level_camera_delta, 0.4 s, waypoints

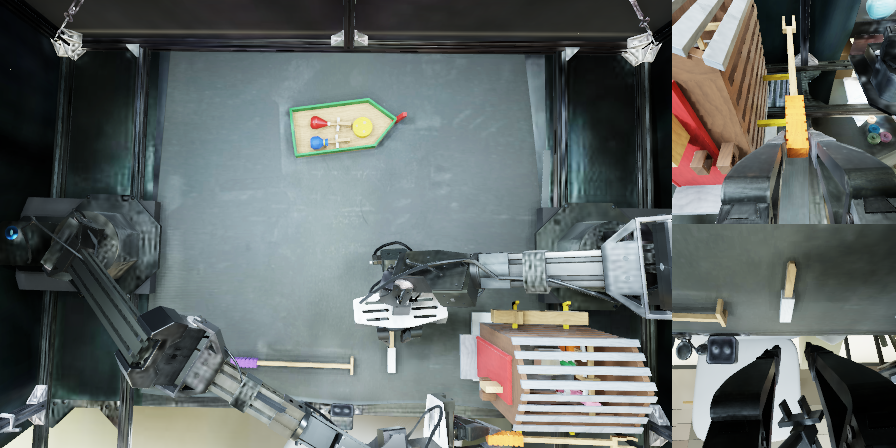R 90 784 -152, 1 83 -56, 100 2 5, 18. L 230 687 -284, 96 28 0, -1 1 -100, 16. Camera 870, -2 100 7, 100 2 0

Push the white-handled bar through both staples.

R500502504500504499501 L513490507498499499484
